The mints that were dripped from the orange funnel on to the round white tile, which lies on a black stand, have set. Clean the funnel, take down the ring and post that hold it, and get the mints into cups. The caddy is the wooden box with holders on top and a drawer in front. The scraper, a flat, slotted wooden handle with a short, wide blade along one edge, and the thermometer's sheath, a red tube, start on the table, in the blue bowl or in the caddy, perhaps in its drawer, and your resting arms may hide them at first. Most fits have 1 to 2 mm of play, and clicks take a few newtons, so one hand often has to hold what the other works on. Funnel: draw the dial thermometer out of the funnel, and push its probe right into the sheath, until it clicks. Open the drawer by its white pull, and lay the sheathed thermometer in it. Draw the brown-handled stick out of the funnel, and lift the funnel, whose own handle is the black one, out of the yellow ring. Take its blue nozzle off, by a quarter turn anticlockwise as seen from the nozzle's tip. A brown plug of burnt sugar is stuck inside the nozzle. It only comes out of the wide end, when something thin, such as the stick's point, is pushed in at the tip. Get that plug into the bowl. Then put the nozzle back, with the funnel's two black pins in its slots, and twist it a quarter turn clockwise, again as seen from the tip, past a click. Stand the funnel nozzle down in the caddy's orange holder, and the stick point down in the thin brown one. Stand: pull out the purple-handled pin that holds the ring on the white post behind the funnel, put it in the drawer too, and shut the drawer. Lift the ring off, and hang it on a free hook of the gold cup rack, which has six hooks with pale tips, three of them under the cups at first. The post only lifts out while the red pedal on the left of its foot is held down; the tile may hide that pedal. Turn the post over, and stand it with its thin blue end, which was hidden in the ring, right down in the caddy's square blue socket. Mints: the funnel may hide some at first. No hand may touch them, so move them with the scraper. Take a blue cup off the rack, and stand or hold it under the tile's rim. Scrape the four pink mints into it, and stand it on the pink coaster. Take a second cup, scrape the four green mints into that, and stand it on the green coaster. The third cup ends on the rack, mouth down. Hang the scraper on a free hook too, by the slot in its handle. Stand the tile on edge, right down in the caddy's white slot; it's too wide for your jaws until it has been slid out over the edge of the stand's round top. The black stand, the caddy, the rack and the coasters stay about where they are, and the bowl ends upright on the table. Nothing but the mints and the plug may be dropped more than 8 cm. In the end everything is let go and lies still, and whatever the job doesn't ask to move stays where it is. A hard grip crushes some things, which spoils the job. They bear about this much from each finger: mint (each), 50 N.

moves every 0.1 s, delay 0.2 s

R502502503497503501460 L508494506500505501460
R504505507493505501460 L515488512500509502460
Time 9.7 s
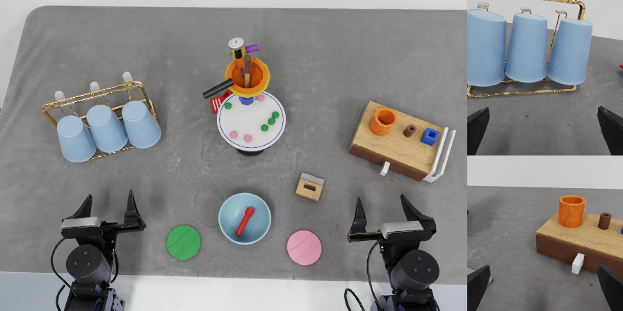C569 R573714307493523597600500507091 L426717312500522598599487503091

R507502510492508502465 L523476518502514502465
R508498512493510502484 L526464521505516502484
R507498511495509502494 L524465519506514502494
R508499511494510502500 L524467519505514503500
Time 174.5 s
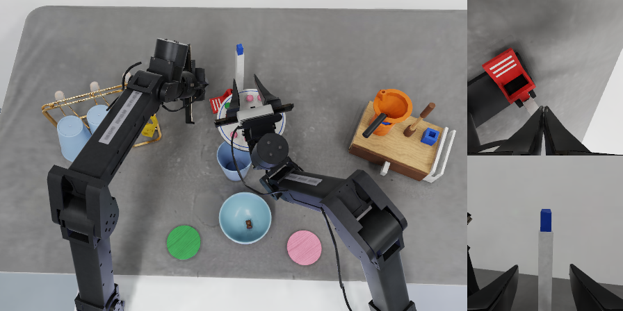C569 R501691369477482596597500523043 L481713378539578548504446584000

L507517500500511501500
L507520499499511501500
L506518500499510501500
L504513501500507501500
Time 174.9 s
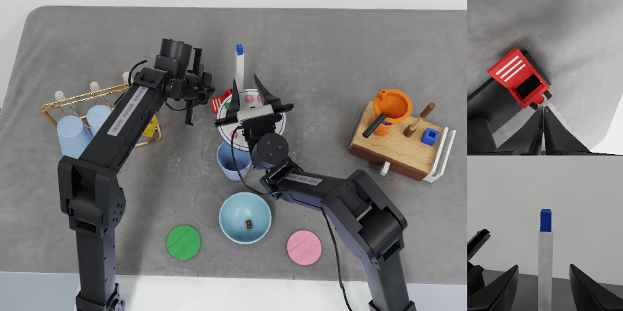C569 R501691369477482596597500523043 L484719377544580541518448583000

L503510501500506501500
L504509500500505500500
L503511500500505500500
L503511500500505500500
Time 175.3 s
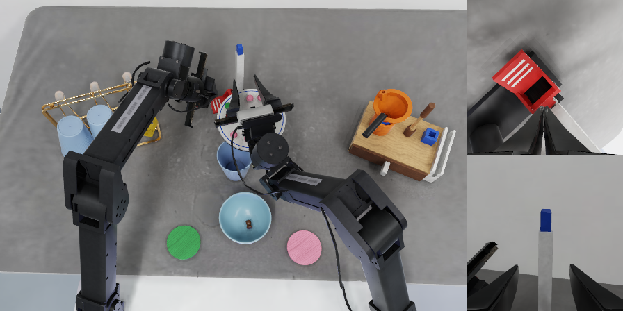C569 R501691369477482596597500523043 L485723376546581537525448582000

L504513500500505500500
L503511500499504500500
L502508501
L502505501
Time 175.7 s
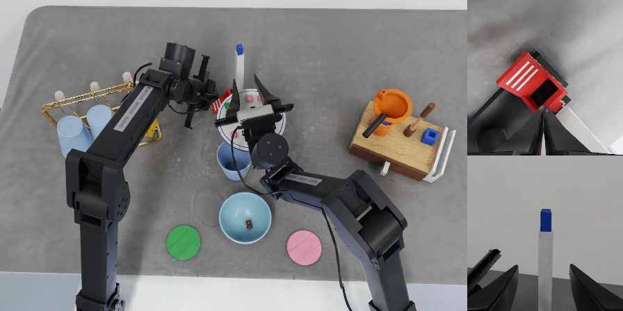C569 R501691369477482596597500523043 L485725376547581535529449581000

L502503501
L501503501
L502503502
L501503502
L500502501
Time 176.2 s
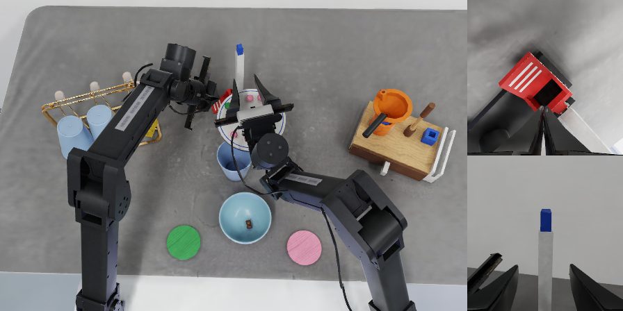C569 R501691369477482596597500523043 L486726376547582533530449581000

hold
hold
hold
hold
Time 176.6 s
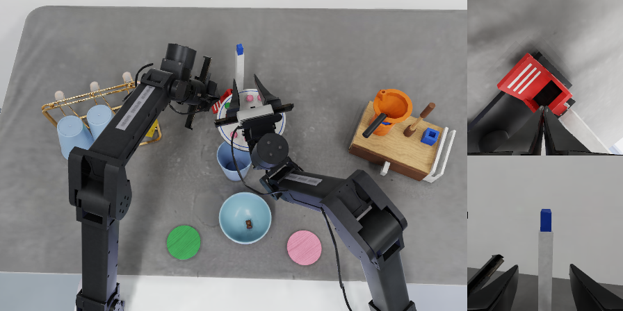C569 R501691369477482596597500523043 L486727376548581533531449580000

R498498509499498501500 L502510502
R497495519499497501500 L505518504500499499500
R496495527 L505523503
R494496528 L504521502500498499500
R492499523 L503515502
R494499519 L502513502
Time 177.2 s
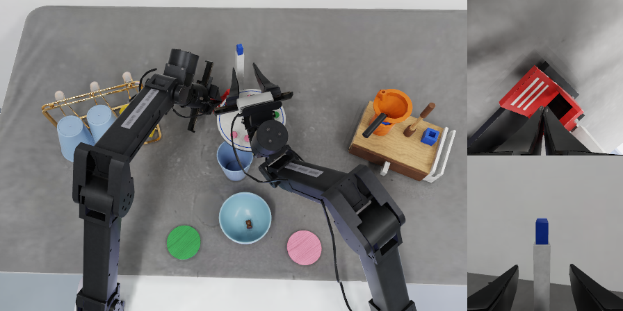C569 R500689376477482596597501524043 L487733377548581533530449581000

R497500511 L502512501
R499501504 L501516499
R499500501500498500460 L500514498
R499500501500498500460 L500509497
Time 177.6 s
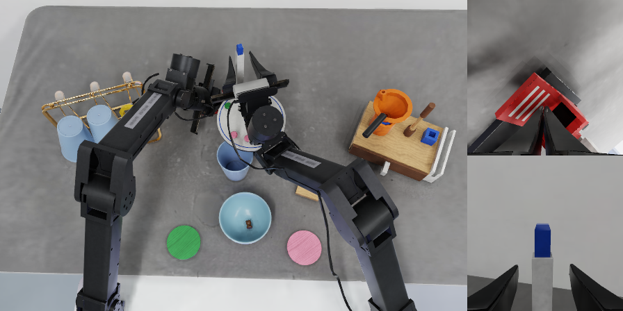C569 R499689382476483596597500524043 L488736378550579535529447580000

R499500501500499501471 L499507497
R500500501500500501485 L499507497
R501500501500500500485 L499506497
R501500501500500500485 L500506497
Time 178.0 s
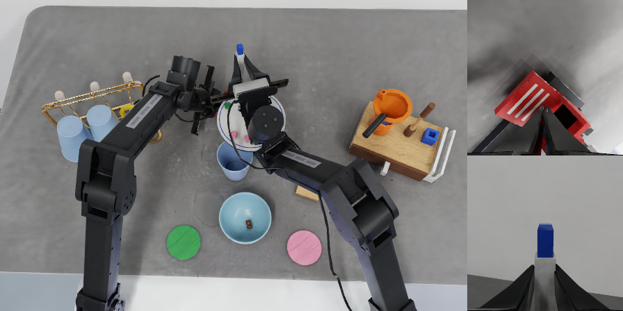C569 R498689382475483595597501526016 L488738378550579535528447580000

L499506497
L498506498
R501497501 L498504498
R500493501 L498503498
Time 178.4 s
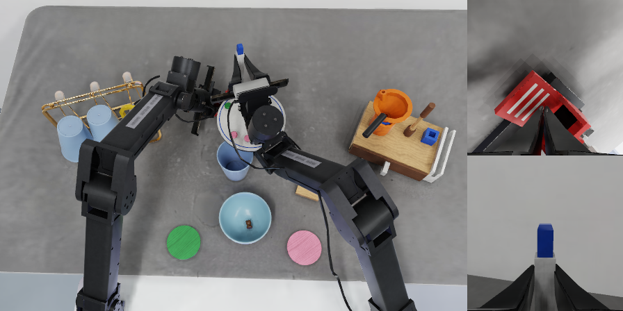C569 R498689382475483595597501526016 L488738378550579535528447580000

R501489500 L498503498
R501485500 L499503498
R501480499 L499503498
R501476498 L498503499
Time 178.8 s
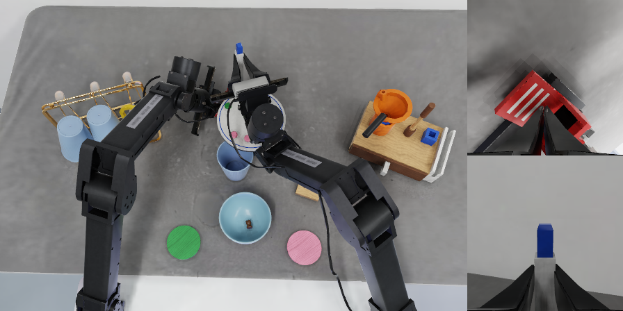C569 R498689383474485595596501527016 L488738378550579535528447580000

R502470498503501501490 L498502499
R502464497504501502490 L499502498
R502461497506500502490 L500502498
R503461497507500503490 L500502498
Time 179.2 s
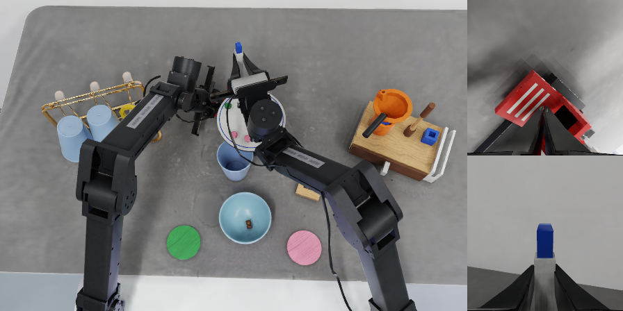C569 R497689383474490596596500527016 L488738378549580535528447580000

R503458497509501504490 L500502498
R504455497509501504490 L499502499
R504452497510501505490 L499502499
R504450497510501505490 L500502498
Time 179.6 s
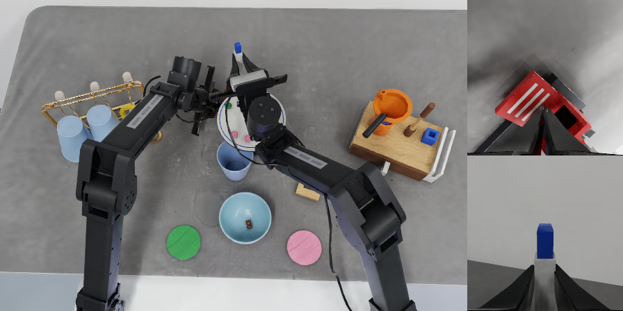C569 R497689383473494596596499527016 L488738378549580535528447580000

R505447497511501506490 L500502499
R505446497512501506490
R506446497513501507490
R507446497513502507490
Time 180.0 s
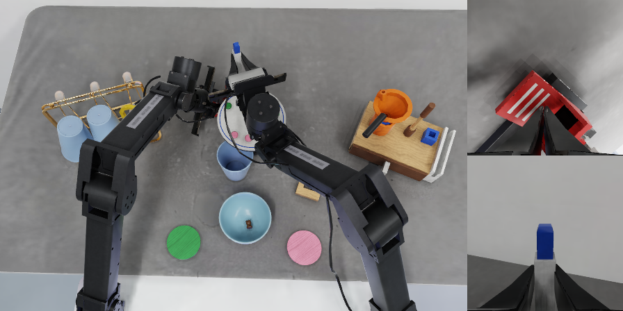C569 R496689383472497596596498528016 L488738378549580535528447580000

R507447497514502508490
R507447497514502508490
R507446497514502508490
R507446497514502508490
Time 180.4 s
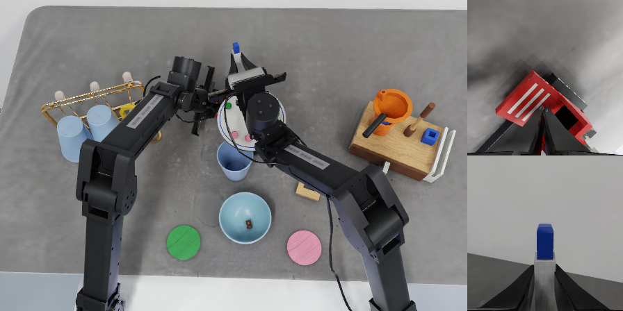C569 R496689383472498596596498528016 L488738378549580535528447580000

R507449498513502507490
R507451498513502508490
R508453498513502509490
R505478498507501506490
R490545504489498494490
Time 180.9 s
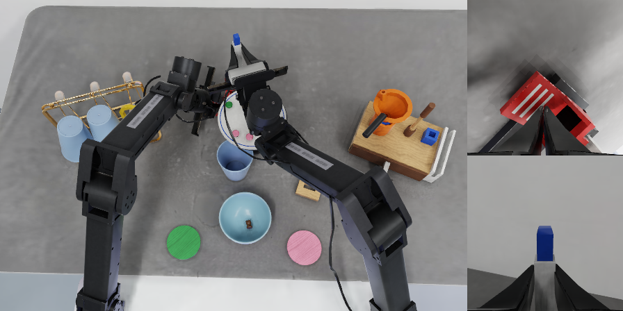C569 R499671382475482595597501526016 L488739378549580535528448580000

R482567509483496488490
R489538504490497493490
R494508499497498499490
R497502499
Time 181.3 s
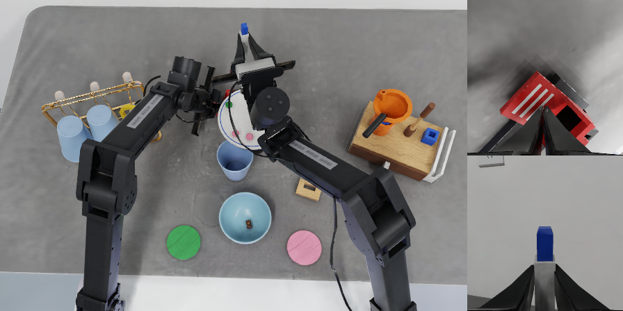C569 R500673383477482596597501524016 L488739378549580535528448580000

R499502500
hold
hold
hold
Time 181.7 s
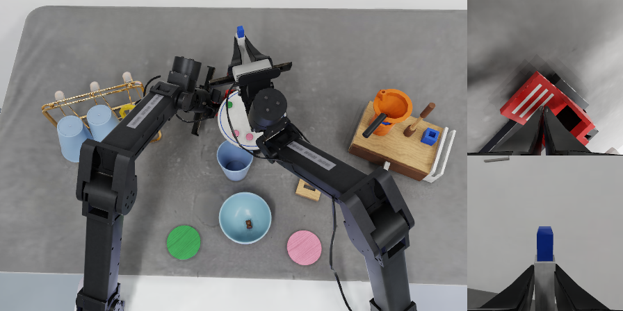C569 R498674383475483595597501526016 L488739378549580535528448580000

hold
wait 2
R501499500506504479490 L499490498
R500499500512508458490 L498480498
R500499500514509450490 L494468494
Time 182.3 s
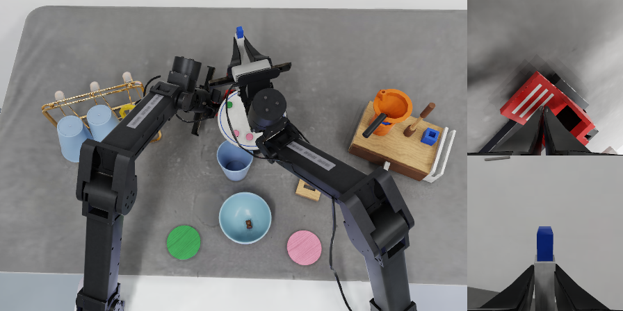C569 R498674383475484595597498525016 L488739378549580535528448581000

R500499500514509452490 L492454496503501499500
R500500499511508460490 L494451500506501498500
R500500499512508459490 L494450499508505500500
R500500500513509455490 L496445498510509502500
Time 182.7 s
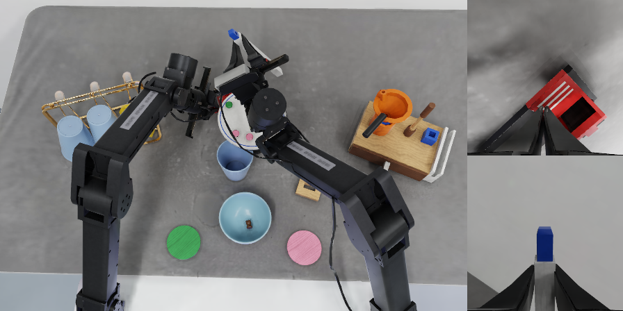C569 R498674383475484596582444512016 L484734372545585529530455584000

R500500500511507463490 L498447501512509501500
R500500500512508459490 L499451498513512503500
R499501499514510450490 L498454495513516507500
R499501499516511443490 L492453493514518509500
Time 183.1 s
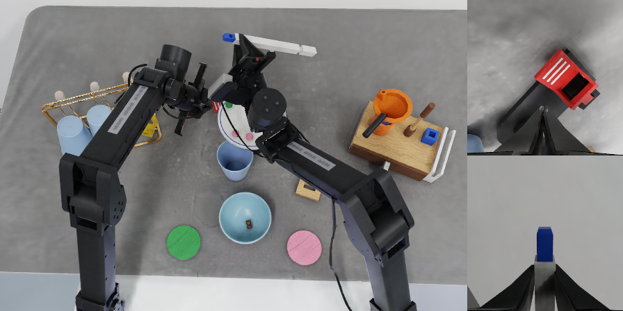C569 R498675383475484596545411497016 L480724368542587526540457581000

R500501500516511442490 L487454491514519509500
R509505494510508459490 L480460491514518508540
R518508488503506477490 L474463493514517508540
R518505490500504490490 L480469499513512505540
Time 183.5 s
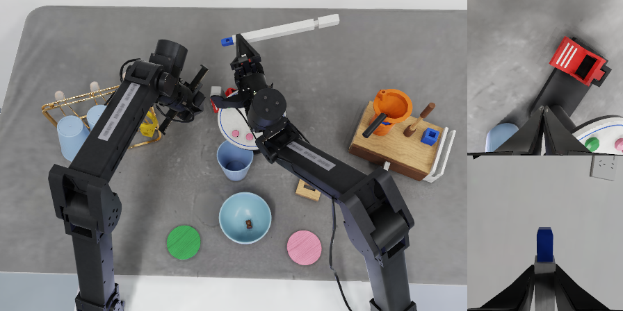C569 R499675382476485596481404480016 L475716361534591522562460567005

R524503489500504492490 L481472499512511504540
R530507484499505491490 L478473497512512503531
R534508482498506490490 L473471497513513504516
R522503489499504494490 L485474503512509502500
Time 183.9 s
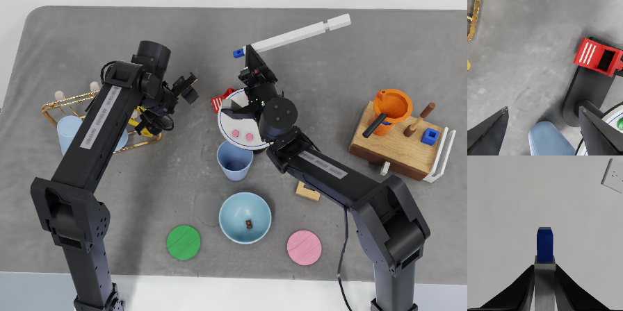C569 R506678377477490597464409482016 L464712355527594521576465555065

R522504489499504493490 L485476503512509502500
R527509484497504491490 L478476500513511503500
R534510482497505489490 L470473498514512504500
R523505489499504493490 L481474504513509502500
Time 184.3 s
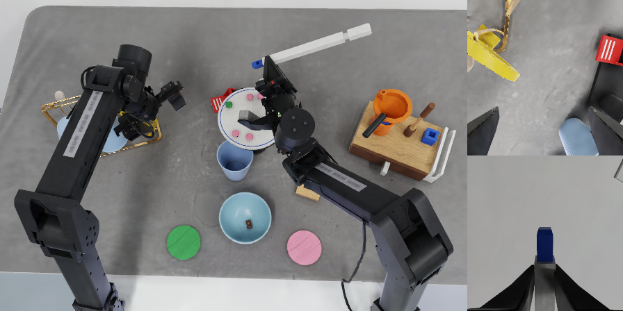C569 R516680371482494598455412486016 L455710351523595521584470544075

R523506489498504492490 L483476503512509503500
R528509485497504490490 L477476500512511504500
R535508482497505489490 L470474498513512505500
R524506489498504492490 L481476504513509503500
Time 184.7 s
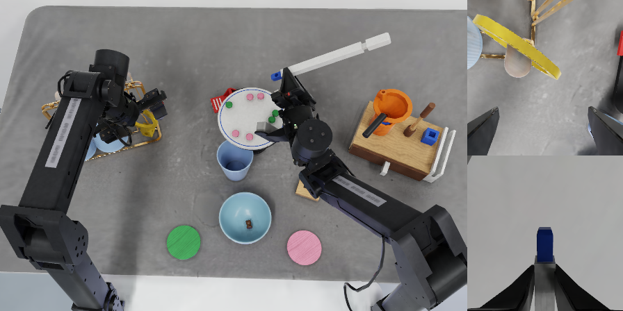C569 R526682366486499599446416491016 L444708347519596521591475533075

R523506489497504492490 L483478505513510503500
R529508485497504490490 L478479504513511504500
R536508483496505488490 L472477503514512506500
R524506489497504492490 L483478506513509504500
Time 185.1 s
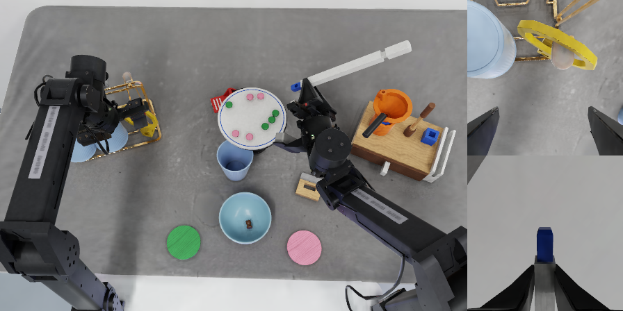C569 R536684360491503600437422497016 L434706343515596522596480522075

R523506489497504491490 L485479508513510504500
R529508485497504490490 L480481508514512504500
R537507483497506488490 L474480509515512506500
R523505489498504492490 L484479512514509504500
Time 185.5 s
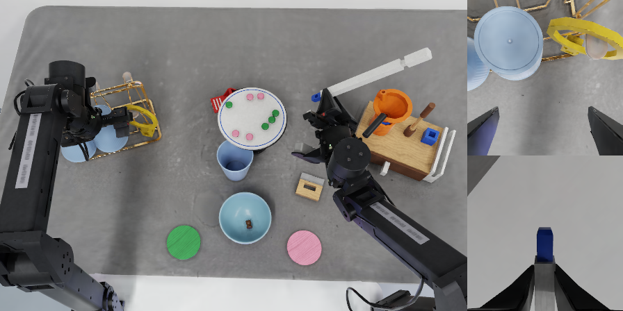C569 R547685354496508600429429503016 L424705341511597523599487510075

R522506489497503491490 L486480513514510505500
R529507486496504490490 L482481513514511506500
R537506483496506488490 L477481514515512507500
R523505489497503491490 L485481515514509505500
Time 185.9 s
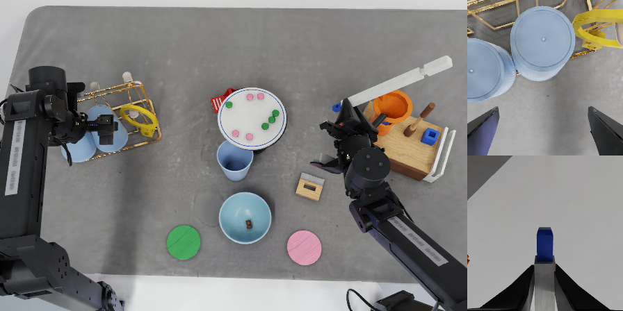C569 R557686349502511599423437509016 L416705339507596525600493498075

R523507489497503491490 L486481516514510505500
R528508486496503490490 L484482517515511506500
R536507484496506488490 L480482518515512507500
R523505489497503491490 L488480518514509505500
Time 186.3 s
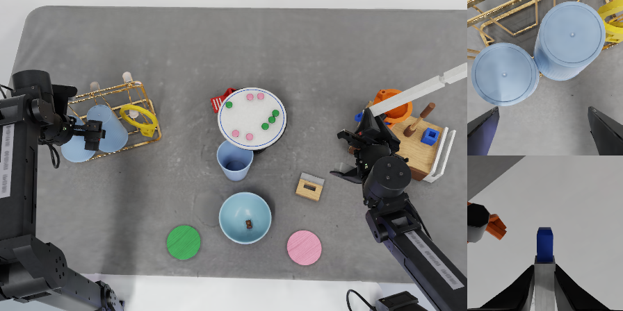C569 R568688344509514599417447515016 L408706339503596528599501486075

R523508492496503491490 L491480518514508504500
R529510492496504489490 L492482517513507504500
R537511491496506487490 L490482517514507504500
R523507494497503491490 L494480517513506503500
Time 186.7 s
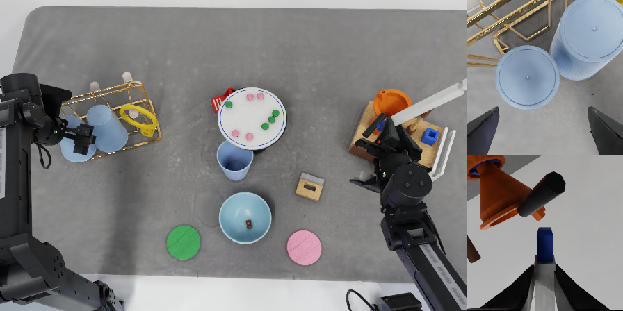C569 R579689340517516597412457522016 L403707340500595531597507477075

R522509499497502491490 L498478516512504501500
R528512503497503489490 L501477516512502500500
R535515503496506487490 L501478516512501500500
R532514509497505487490 L501479515512501500500
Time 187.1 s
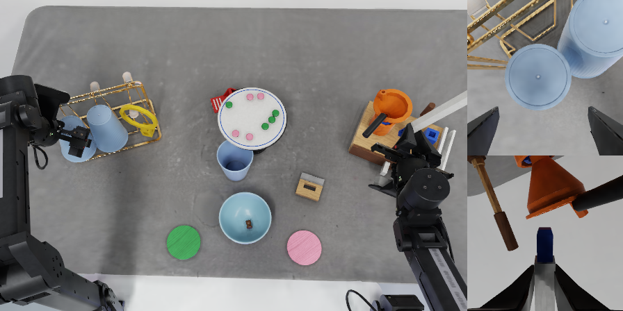C569 R590693338524519595409469529016 L400708341499595532596510472075

R529514514498504487490 L501478516512502500500
R529514517498504487490 L501483512509501500500
R519505512500503491490 L501490507505501500500
R516503511501503492490 L501495503
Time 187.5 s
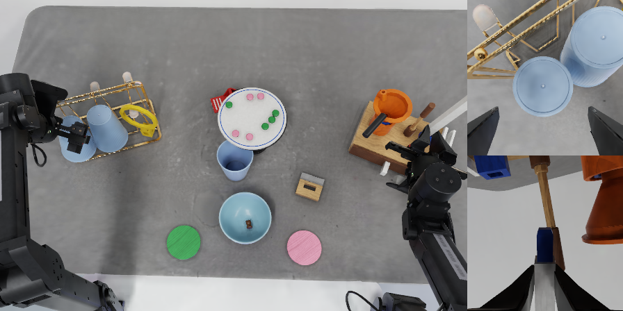C569 R603701341534521592409485537016 L400705344499592538595512472075

R517505511501503492490 L501497502
R518508510500503492490 L500498501
R515505509500503493490
R511502507500502495490
